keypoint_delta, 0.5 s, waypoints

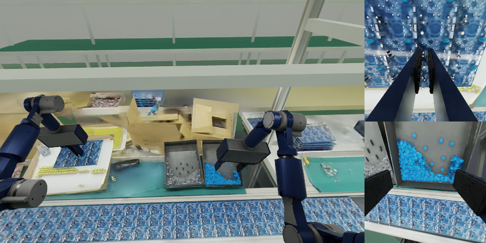R 180 565 456, -20 95 24, 98 19 6, 86. L -478 584 560, 4 97 23, 100 -6 7, 8. Base. Camera 687, 0 59 81, 100 1 0

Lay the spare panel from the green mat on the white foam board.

R500500500 L500500500518499501482501499 B500500500
